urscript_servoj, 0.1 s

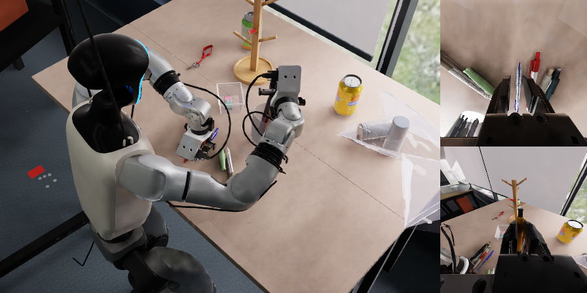R joints -71 -50 29 21 63 31 37, 410 -43 247, 51 85 -14, 85 -52 -9, 10. L joints -86 38 -94 -11 6 19 -67, 235 34 14, 0 1 -100, -45 89 1, 19. Camera -222 -687 1069, 37 52 -77, 81 -58 0
servoj([-1.2462, -0.8680, 0.4999, 0.3623, 1.1014, 0.5338, 0.6528]) # right
rq_move(224) # right
servoj([-1.4951, 0.6574, -1.6390, -0.1916, 0.1027, 0.3252, -1.1714]) # left
rq_move(194) # left

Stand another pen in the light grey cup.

servoj([-1.1902, -0.7428, 0.4659, 0.3687, 1.1042, 0.3987, 0.5530]) # right
rq_move(255) # right
servoj([-1.4915, 0.6552, -1.6448, -0.1868, 0.1068, 0.3248, -1.1694]) # left
rq_move(242) # left
